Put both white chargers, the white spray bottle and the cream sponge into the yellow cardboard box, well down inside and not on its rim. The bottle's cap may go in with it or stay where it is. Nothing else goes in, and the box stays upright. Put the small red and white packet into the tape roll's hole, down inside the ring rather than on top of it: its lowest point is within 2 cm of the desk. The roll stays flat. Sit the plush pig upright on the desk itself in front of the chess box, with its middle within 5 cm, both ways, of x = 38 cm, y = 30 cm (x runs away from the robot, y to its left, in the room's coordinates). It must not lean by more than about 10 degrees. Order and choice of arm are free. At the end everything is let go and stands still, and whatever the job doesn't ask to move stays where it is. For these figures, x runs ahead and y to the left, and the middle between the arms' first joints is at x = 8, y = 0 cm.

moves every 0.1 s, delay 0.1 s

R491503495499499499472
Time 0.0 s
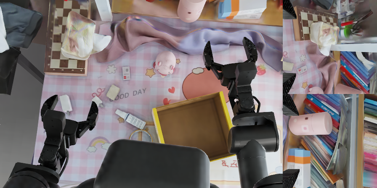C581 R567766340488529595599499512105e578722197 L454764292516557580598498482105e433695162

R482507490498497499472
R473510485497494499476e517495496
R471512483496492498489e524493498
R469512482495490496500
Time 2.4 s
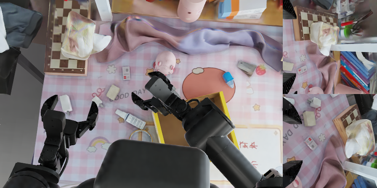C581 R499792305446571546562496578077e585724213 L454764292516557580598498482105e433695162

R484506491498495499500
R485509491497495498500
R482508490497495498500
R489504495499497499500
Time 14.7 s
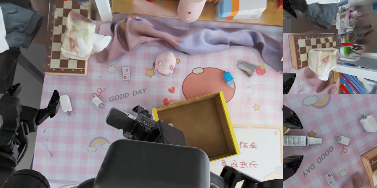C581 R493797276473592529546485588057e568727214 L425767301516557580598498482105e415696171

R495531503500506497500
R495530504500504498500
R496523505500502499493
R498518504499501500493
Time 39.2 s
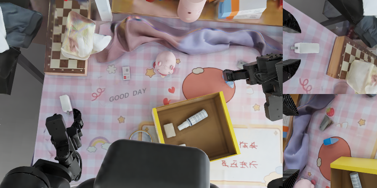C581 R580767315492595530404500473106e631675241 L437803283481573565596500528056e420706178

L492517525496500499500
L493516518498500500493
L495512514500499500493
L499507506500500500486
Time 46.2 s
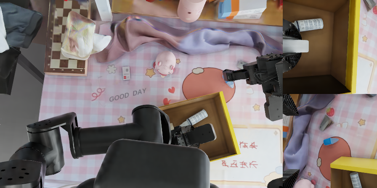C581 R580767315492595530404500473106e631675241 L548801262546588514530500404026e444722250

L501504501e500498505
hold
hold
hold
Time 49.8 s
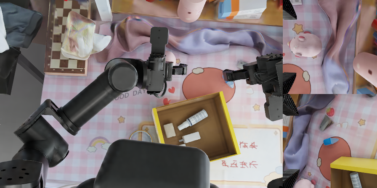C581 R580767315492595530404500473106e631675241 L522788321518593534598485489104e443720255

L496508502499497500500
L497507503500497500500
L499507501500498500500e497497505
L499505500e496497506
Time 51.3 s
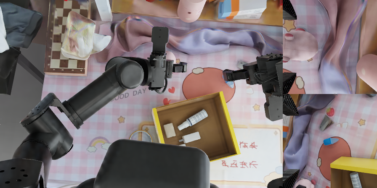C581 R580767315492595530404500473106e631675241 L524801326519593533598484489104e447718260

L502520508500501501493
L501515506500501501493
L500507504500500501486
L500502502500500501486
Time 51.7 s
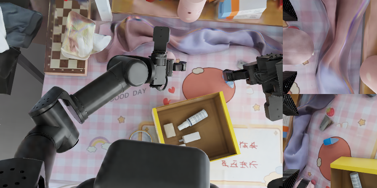C581 R580767315492595530404500473106e631675241 L525809329518593532598485488096e451715264

L501500501500500500486
L500500500500500500486
L500500500500500500486
L500500500500500500486
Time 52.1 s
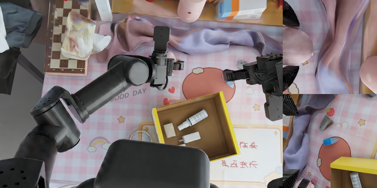C581 R580767315492595530404500473106e631675241 L525809329518593532598485488080e452715264

L500500500500500500486
L500500500500500500486
L500500500500500500486
L500500500500500500486
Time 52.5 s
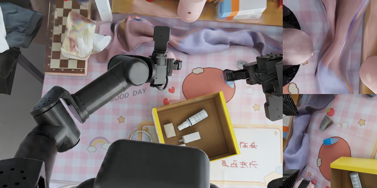C581 R580767315492595530404500473106e631675241 L525809329518593532598485488067e452715264

L500500500500500500486
L500500500500500500493
L500500500500500500493
L500492500500500500493
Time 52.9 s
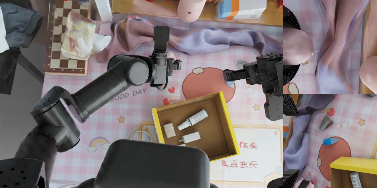C581 R580767315492595530404500473106e631675241 L525809329518593532598485488066e452715264

L500484500
L501476501
L501472500
L501482501
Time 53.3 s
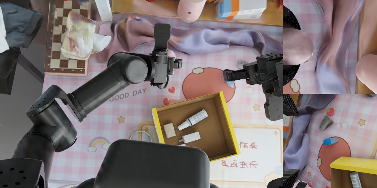C581 R580767315492595530404500473106e631675241 L525802329517593532598486488066e450715264

L501494501e495497504
Le496497504
hold
hold
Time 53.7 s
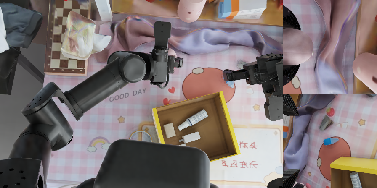C581 R580767315492595530404500473106e631675241 L525799329518593532598485488066e447714265

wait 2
L490496497500501500490
L479492493
L470495489500502500490
L470499487
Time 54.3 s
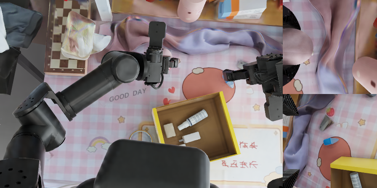C581 R580767315492595530404500473106e631675241 L518797327518593532598485487066e439715263

L468501486500503500490
L468501486
L468501487500502500490
L468501486499503500490
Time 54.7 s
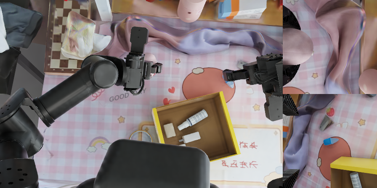C581 R580767315492595530404500473106e631675241 L506797324519593532598486484066e428714260

L468501486499503500490
L467501487500502500490
L468502486500503500490
L467502486
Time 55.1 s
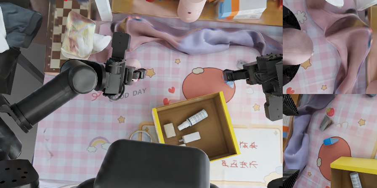C581 R580767315492595530404500473106e631675241 L492797319520593531597485480066e415711255

L466501487500502500490
L467501487500503500490
L467502487500503500490
L467502487500503500490e479489482
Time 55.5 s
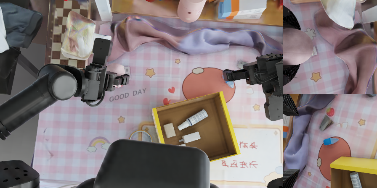C581 R580767315492595530404500473106e631675241 L479797314522593530596485476066e404706250

L466502487e480489482
L467501487500502500490
L466502487500503500490
L466502487
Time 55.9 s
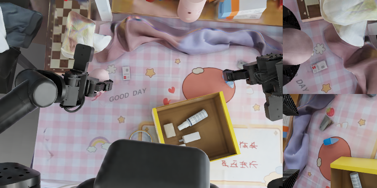C581 R580767315492595530404500473106e631675241 L465798310523593529595485472066e395700244

L466502487500502501490
L467503487500503501490
L467504487
L467506486499502500490
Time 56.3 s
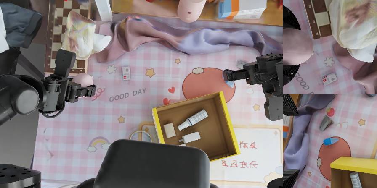C581 R580767315492595530404500473106e631675241 L451799306524593529594485469066e388693240

L480505490
L482507492
L483508492500501500490
L478510491
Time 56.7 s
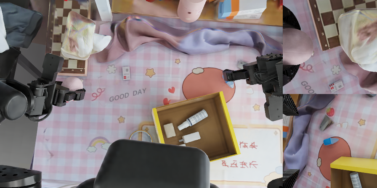C581 R580767315492595530404500473106e631675241 L443800303525593528593485467066e384688237

L488506494
L493508496
L496511497
L497512496
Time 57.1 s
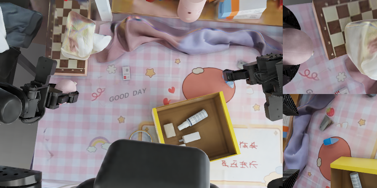C581 R580767315492595530404500473106e631675241 L437803302525593528593486467066e383687236

L498510496
L498508497
L498508498
L498508498e504508496
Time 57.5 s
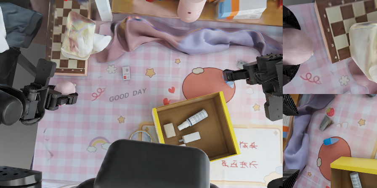C581 R580767315492595530404500473106e631675241 L436807301524593528593486467066e384688236

L498508498e503507496
L499504498
L500502499
hold
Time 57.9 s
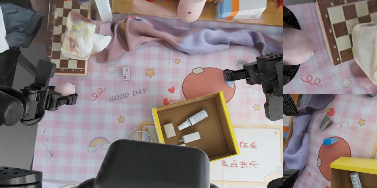C581 R580767315492595530404500473106e631675241 L436809301524593528593485467066e385690235

hold
L500501499500501500522
L500501499500501500522
L500501499500500500517
L500500500500500500507
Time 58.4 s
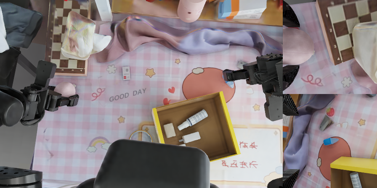C581 R580767315492595530404500473106e631675241 L436809300525593528593485466085e385690235

hold
hold
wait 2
L499492499
L498484498
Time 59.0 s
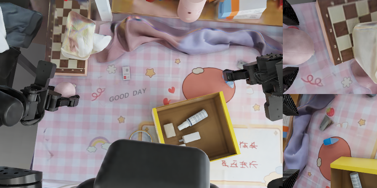C581 R580767315492595530404500473106e631675241 L436808300525593528593485466087e385689235

L495470497
L495461494
L494455495
L495454494
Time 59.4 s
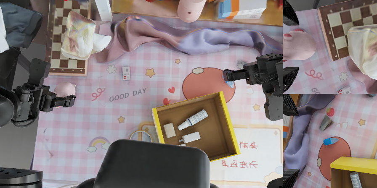C581 R580767315492595530404500473106e631675241 L434796298525593527593485467087e380680234

L509469500502499501493
L523485505503497501493
L535497506504495500486
L533501509505494501486
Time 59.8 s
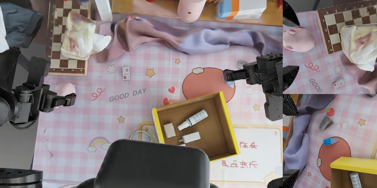C581 R580767315492595530404500473106e631675241 L440786299521592533595489470079e379676233

L535505505504494500486
L534506505505494500486
L534506505505494501486e518537494
L534507504505493501490e521539493
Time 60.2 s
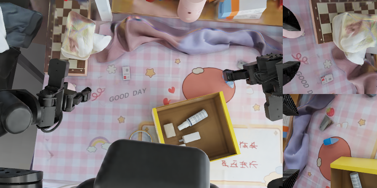C581 R580767315492595530404500473106e631675241 L451787302516590540597492478063e383687233

L533506506505493501495
L532507506505493501500
L532508506505493501500
L532508505505493501500
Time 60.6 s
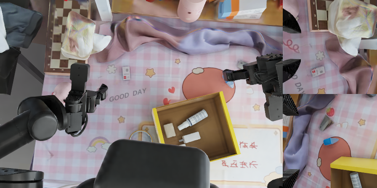C581 R580767315492595530404500473106e631675241 L464790304510587549599496487056e393701231

L533509505505493501500
L532509505505493501500
L519506501502496500500
L515506501501497500500
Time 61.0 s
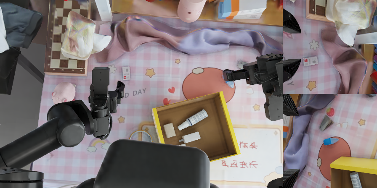C581 R580767315492595530404500473106e631675241 L477793306504583556600498497056e405713230

L514506505503496502500
L520506503503496501500e526516495
L512504502502497500500e517510495
L507505501501498500500
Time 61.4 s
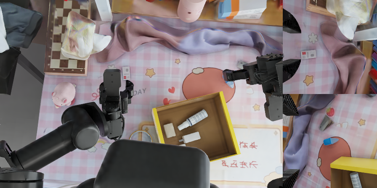C581 R580767315492595530404500473106e631675241 L483795307500581559600499501056e413718229

L505506502501498501500
L507506501501498501500
L506505502
L505504502501498500500
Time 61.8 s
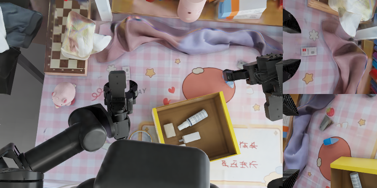C581 R580767315492595530404500473106e631675241 L486798308498580560600500504056e417721228

L505504502502498500500
L506504501502498501500
L504504499
L502502500
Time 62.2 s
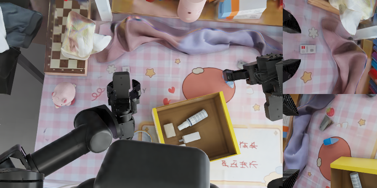C581 R580767315492595530404500473106e631675241 L488799308496579561600500506056e420722228

hold
hold
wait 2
L500509509
L501519517
